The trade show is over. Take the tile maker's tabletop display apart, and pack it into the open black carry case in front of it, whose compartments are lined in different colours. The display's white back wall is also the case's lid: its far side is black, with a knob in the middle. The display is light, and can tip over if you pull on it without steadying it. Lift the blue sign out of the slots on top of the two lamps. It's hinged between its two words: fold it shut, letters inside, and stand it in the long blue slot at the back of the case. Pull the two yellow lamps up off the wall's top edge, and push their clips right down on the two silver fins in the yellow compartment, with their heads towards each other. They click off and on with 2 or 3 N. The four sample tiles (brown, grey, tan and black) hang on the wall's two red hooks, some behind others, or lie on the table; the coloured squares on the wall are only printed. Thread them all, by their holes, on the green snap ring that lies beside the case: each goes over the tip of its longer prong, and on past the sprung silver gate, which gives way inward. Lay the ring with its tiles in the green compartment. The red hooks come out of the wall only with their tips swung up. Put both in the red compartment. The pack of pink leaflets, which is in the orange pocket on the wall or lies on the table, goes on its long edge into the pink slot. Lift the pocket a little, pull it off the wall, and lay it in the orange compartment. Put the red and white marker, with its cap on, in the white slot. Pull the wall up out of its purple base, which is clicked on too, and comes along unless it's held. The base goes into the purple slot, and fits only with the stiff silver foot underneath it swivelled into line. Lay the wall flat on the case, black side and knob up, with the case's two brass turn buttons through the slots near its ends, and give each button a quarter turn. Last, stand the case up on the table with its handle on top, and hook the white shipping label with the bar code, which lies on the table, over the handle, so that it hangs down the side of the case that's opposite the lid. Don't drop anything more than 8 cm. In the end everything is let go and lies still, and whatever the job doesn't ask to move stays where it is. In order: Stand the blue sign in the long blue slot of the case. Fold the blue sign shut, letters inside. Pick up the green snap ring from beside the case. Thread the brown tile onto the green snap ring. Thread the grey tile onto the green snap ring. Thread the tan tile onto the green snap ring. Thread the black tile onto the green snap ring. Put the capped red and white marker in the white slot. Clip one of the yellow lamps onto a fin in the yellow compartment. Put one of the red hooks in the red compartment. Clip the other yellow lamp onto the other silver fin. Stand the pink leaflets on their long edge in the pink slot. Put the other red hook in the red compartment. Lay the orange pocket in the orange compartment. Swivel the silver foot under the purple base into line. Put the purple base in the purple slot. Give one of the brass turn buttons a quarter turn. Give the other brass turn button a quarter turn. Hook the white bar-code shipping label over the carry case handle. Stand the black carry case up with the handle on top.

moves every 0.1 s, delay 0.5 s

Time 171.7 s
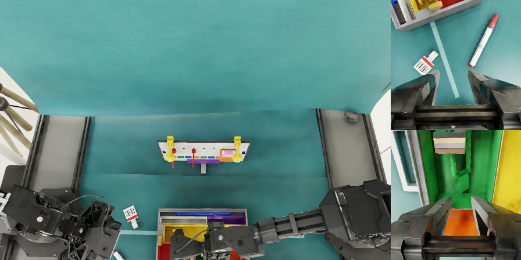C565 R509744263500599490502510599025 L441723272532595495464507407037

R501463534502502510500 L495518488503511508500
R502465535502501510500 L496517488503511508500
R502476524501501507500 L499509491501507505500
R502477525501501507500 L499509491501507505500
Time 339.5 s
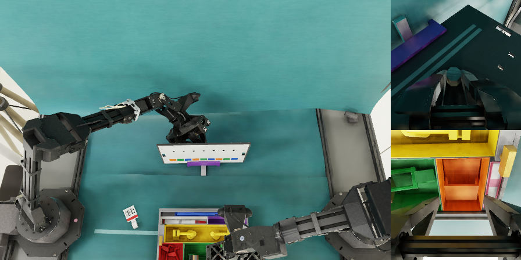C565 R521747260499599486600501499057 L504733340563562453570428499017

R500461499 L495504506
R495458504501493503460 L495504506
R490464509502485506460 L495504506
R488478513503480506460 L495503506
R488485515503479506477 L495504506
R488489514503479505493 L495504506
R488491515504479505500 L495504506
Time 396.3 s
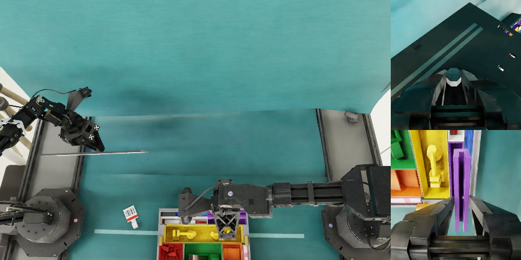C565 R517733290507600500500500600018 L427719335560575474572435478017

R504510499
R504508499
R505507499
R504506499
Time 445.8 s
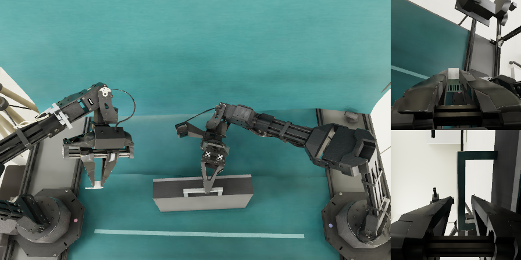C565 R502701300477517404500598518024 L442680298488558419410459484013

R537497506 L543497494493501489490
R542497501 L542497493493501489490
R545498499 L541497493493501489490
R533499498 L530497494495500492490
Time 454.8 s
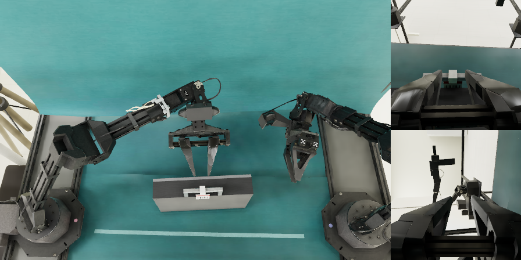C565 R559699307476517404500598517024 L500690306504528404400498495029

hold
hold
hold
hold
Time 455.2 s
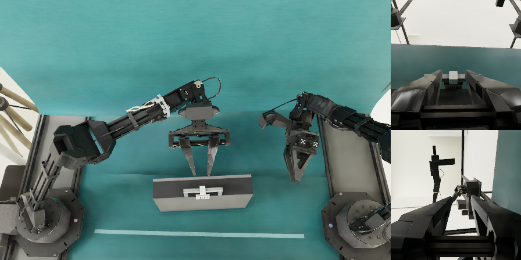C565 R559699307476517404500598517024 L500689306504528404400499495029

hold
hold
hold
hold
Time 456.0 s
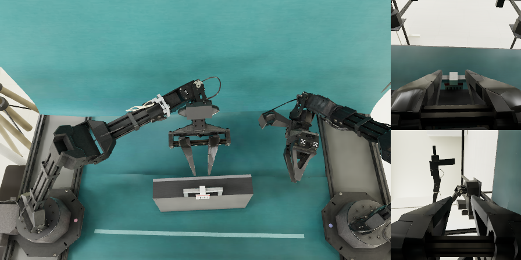C565 R559699307476517404500598517024 L500689306504528404400499495029

hold
hold
hold
hold
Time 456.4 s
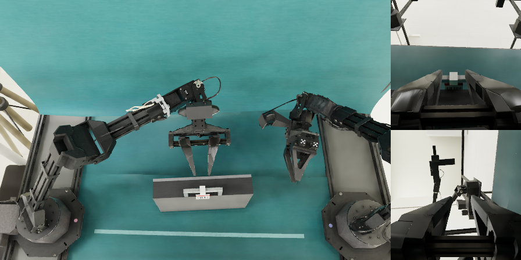C565 R559699307476517404500598517024 L500689306504528404400499495029

done
